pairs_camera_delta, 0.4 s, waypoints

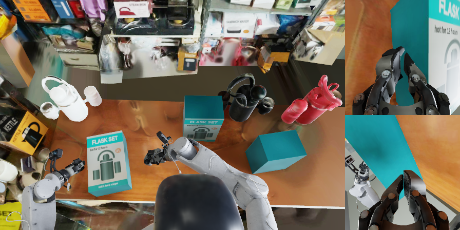R -137 220 1153, -80 26 55, 57 64 52, 0. L -444 238 1134, 35 -27 90, 82 -39 -43, 0. Camera 1210, 0 -47 -88

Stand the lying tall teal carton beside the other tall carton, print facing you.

R: position x=-12 y=-1 z=+7 rotation rx=+4.6 ry=-1.5 rz=-1.6 | L: position x=-22 y=+21 z=+0 rotation rx=-14.1 ry=+6.0 rz=-11.9
